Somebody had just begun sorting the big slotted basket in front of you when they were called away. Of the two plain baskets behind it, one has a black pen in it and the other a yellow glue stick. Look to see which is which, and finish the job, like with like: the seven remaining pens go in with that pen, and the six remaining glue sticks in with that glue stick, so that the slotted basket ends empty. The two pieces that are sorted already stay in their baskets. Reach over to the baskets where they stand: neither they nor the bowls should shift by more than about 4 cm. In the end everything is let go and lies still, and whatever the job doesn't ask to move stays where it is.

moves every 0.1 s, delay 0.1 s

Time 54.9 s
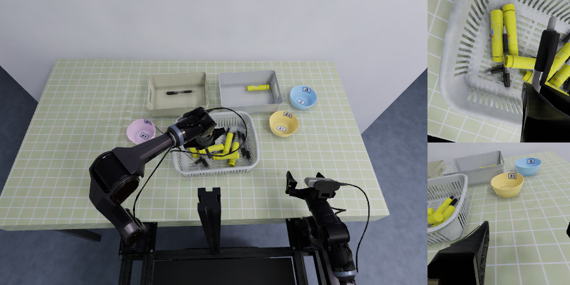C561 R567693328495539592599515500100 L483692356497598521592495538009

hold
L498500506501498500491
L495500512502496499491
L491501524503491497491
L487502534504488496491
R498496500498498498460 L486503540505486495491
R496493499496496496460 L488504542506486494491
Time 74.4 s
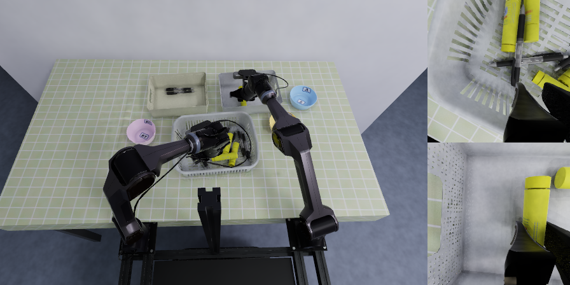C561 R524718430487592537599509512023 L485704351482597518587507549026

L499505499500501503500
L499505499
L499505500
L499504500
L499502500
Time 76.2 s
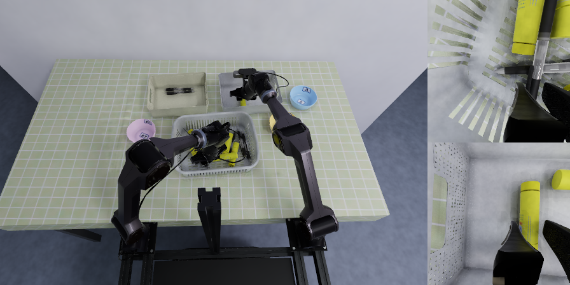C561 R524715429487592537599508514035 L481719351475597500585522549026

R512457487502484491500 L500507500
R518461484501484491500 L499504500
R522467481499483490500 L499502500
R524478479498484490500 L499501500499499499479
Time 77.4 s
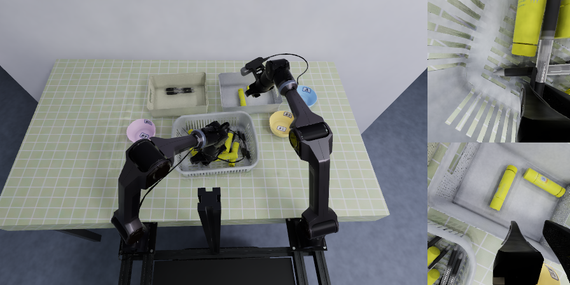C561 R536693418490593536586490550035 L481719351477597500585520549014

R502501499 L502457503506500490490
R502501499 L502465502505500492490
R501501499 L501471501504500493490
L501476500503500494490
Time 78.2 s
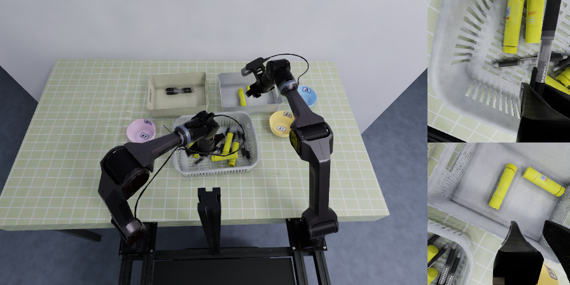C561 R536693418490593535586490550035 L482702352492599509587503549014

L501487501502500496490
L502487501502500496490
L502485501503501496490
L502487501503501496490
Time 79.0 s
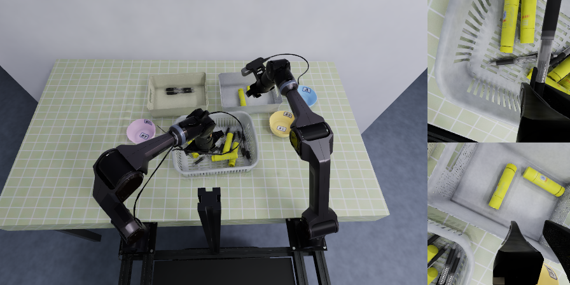C561 R536693418490593535586490550035 L482698353496599511587498549014

L502494501
L502495501
L501496501
L501497501
L501498501
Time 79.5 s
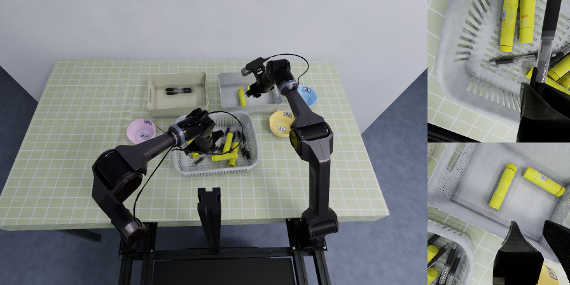C561 R536693418490593535586490550035 L482697352497599511587497549014

L501498501
hold
hold
hold
hold
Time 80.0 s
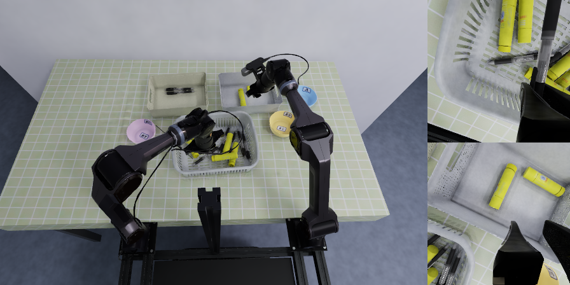C561 R536693418490593535586490550035 L483697353498599512587496549014

hold
L497500505500501500490
L494500511500502499490
L489500522501505499490
L486501531502506499490
L484502536502508498490
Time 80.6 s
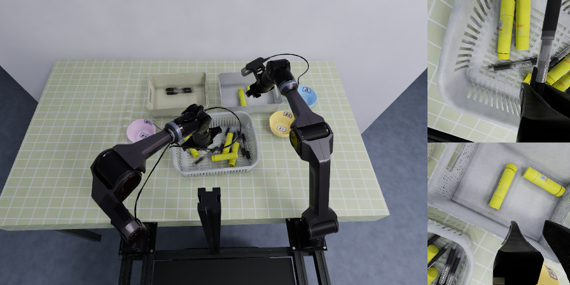C561 R536693418490593535586490550035 L480695357499599513588495547014

L483504538502508498490
R497500494499498499500 L483505538501508499490
R493501489499496498500 L484505538501508499490
R485501478497491497500 L484505538502508499490
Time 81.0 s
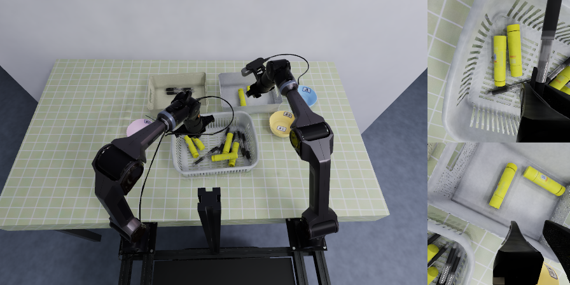C561 R536693417490593535586490551035 L475695370503599515591491540014

R478502470497487495500 L483505538502508498490
R473502465496484494500 L483504538502508498490
R472502463496483494500 L484504538502508498490
R473502463496483494500 L484504538502508499490
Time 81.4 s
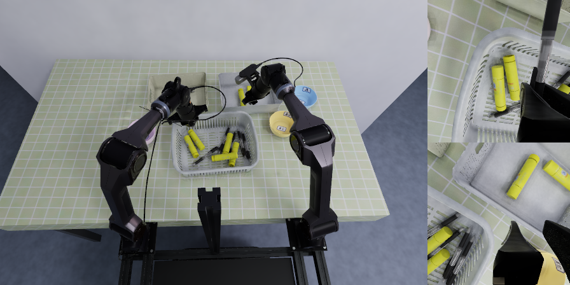C561 R530693408489595530578489562035 L469695383507598517594488532014

R475502462496484494500 L483505537501508499490
R476503461495484494500 L482506536501508499490
R477504460495484493500 L482506534501508499490
R477504460495483493500 L482506534503508499490
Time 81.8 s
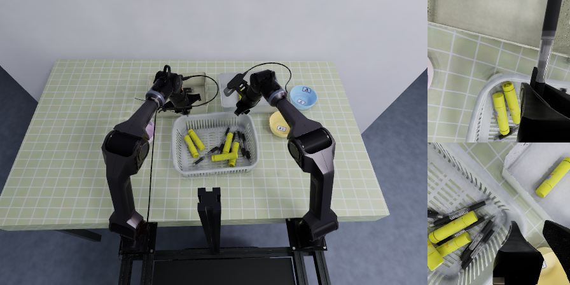C561 R520693396488596525565489575035 L463695397511597521596484523014

R478504460495483494500 L483506534504508498490
R478504461496483495500 L483505535505508498490
R478503460496483495500 L483505536506508498490
R477503460496483496500 L483507536506507499490
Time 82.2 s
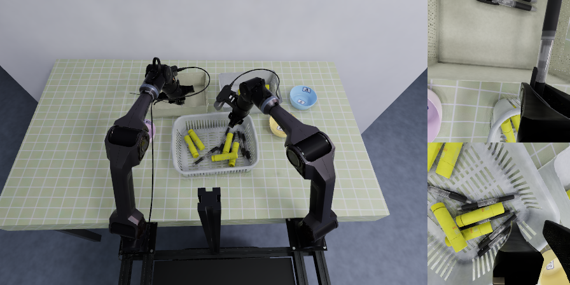C561 R512694384488597519550489586035 L458695409515595526597481514014

R477504460497483496500 L483509535505507499490
R477505460496483497500 L484517532504507499490
R477507460495483497500 L486525529502508499490
R477510461495483497500 L490535520500507500490
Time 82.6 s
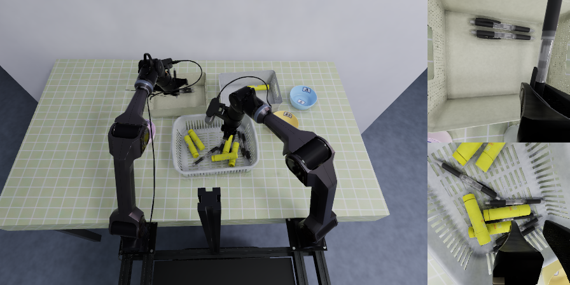C561 R504695372488598514533490594035 L452697422519593533598478505014

R479512463495484497500 L494539512498505500490
R485511471495488497500 L498532506498503500490
R489512478495490497500 L500526504497501500490
R492514482495491497500 L501523503496501500490
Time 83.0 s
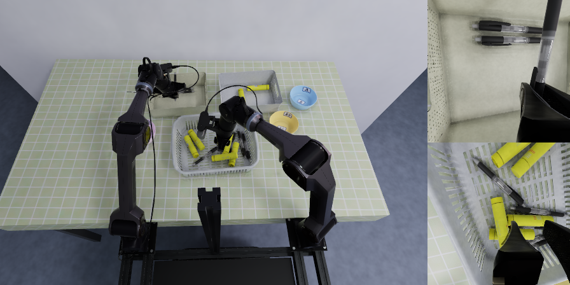C561 R497697362487599509518493598035 L450707426520593530598479500014

R493517483495492496500 L501522502495500500490
R495517485495493496500 L501520499495500500490
R497517488495495496500 L501518497495500500490
R499516491495496496500 L500515497496500500490
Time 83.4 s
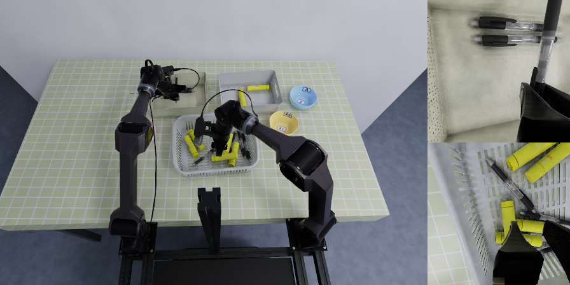C561 R494700359488599506511496599035 L450712427520594527598479500014

R499516492496496497500 L500514497497500500490
R499516492496496497500 L501514497497500500490
R499514493496497497500 L501514498497500500490
R499514494497498497500 L500515498497500500490
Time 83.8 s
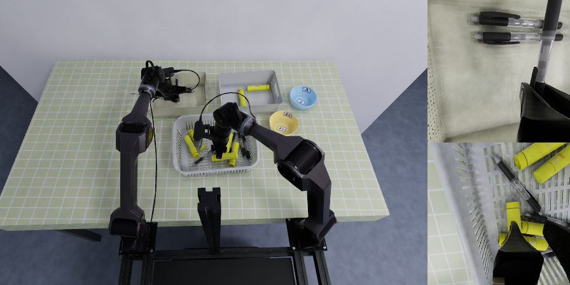C561 R494703357489599503508498600035 L450714427520594526598479500014

R499513495498499498500 L501515498497500500490
R499511495 L501511498
R499509497 L501508499
R499507497 L501506499
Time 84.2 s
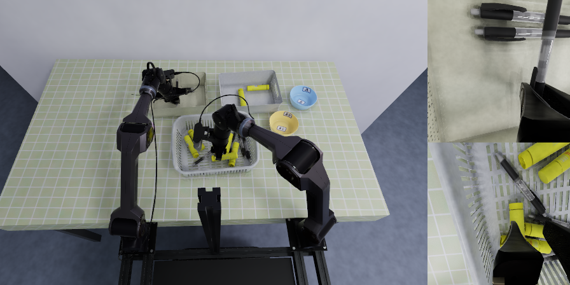C561 R494705357490599502507499600035 L450717426520595524598479501014

R500507497 L501506499
R500507497 L501506499
R500507497 L501505499
R500505497 L501505499
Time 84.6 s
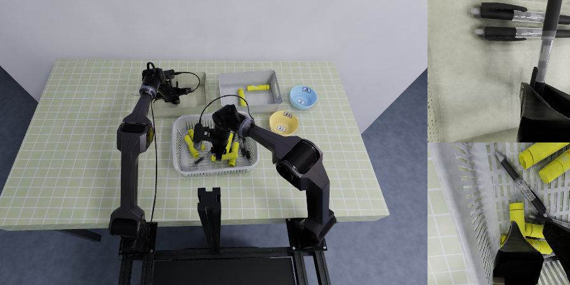C561 R494705357490600502507499600035 L450718426520595524598479501014

R500503498 L501503499
hold
hold
hold
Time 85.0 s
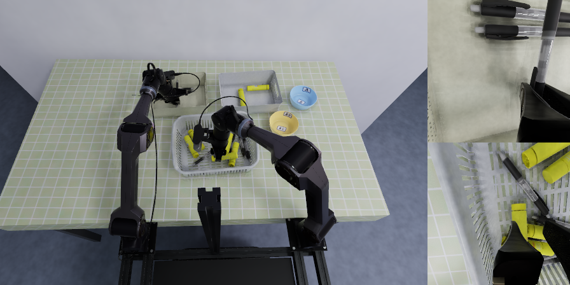C561 R494706356491600501507500600035 L450719426520595523598479501014

hold
R500506499498499498500 L500500499500500500514
R499511499497499496500 L500500499500500500511
R499519499495499495500 L500500499500500500508
R498523499495499494500
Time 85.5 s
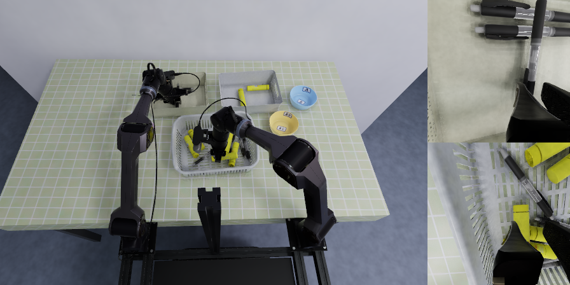C561 R494709356493600499506502600035 L450719426520595523598479501024

R499523499495499495500 L500494499
R499521499496499496500 L499487500502500500500
R499516500498500497500 L499480499504505503500
R499512500 L499474498506511505500
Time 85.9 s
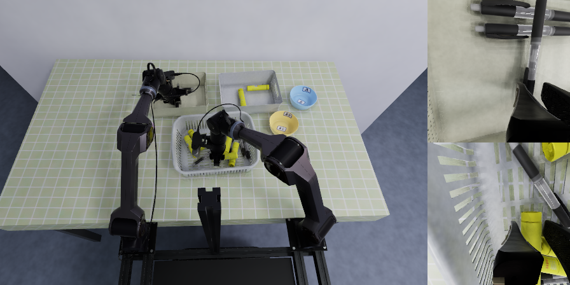C561 R494718355499600493506508600035 L450718426520595523598479500024

R498506501 L498474497507517508500
R498504502 L496477496507520511500
R499503502 L495478494507521512500
R500502501 L496479493506522512500
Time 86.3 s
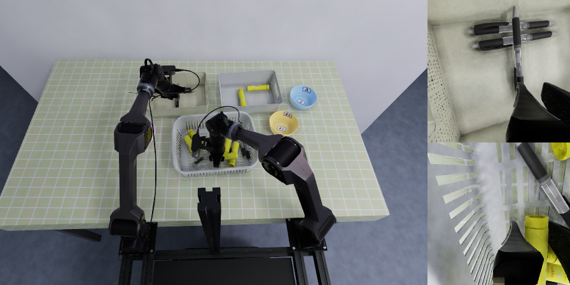C561 R494720354500600492505508600035 L449709426518594528598486483024

R500500501501500500478 L496479493506522512500
R500499501501500500478 L497479493506522513500
R500498501501500500489 L496480491506521513500
R500498501501500500490 L496480490506521513500
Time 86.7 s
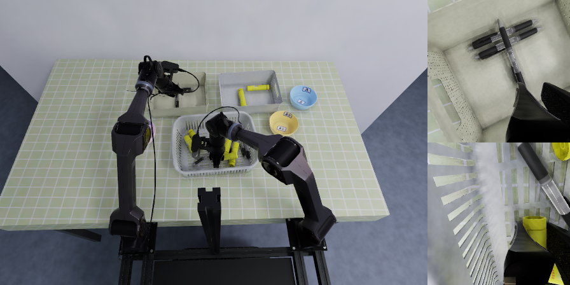C561 R494721354500600492505508600024 L448703424515594531591499459024

R501494501501500500490 L495481489505521513500
R500490501501501500490 L495481490504521514500
R500478502502501502490 L495483490504520513500
R499466503504501504490 L495486488504518512500
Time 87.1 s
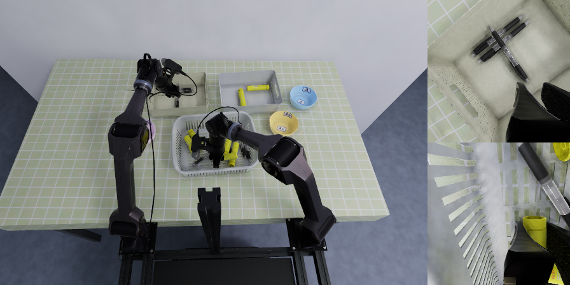C561 R494721354500600492505508600024 L447697421511594534579513440024

R499456504507500505490 L495491487503515510500
R500455505508501506494 L496493491503511508500
R500463505507501505495 L497494496503508506500
R501469504507501504495 L498495499502505504500
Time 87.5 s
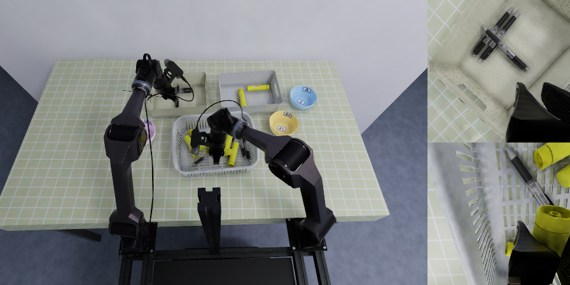C561 R492710355494600498504503600019 L446694417508594534567520428024

R502474504506501503505 L498496500502503503500
R502476504506501503500 L498497500502502502500
R502480503505501503500 L498497500502502502500
R503483503504501502500 L499497500502502502500
